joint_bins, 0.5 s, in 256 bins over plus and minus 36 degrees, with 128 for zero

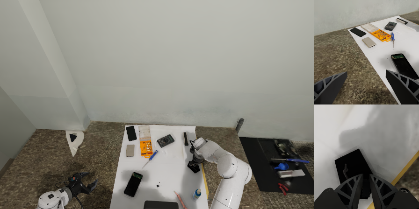R joints 29 -67 -74 -81 113 41 20, 463 -256 21, 1 0 -100, 61 -79 1, 11. L joints 130 -62 -166 -129 -15 49 -83, 262 402 201, 74 -33 -59, -42 -91 -1, 80. Camera -75 16 1179, 70 3 -71, 6 -100 2

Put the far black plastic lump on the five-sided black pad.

128 123 122 129 131 124 132 71 128 128 128 128 128 128 128 255
